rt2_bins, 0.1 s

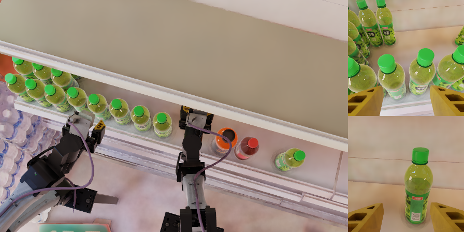R 398 -133 181, 99 12 -12, 12 -99 2, 50. L 239 163 249, 86 -10 -50, -11 -99 1, 50. Camera 56 -145 1495, 21 6 -98, 28 -96 0

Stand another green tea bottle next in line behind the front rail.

0 140 126 128 128 127 123 119 128 128 128 128 128 128 120
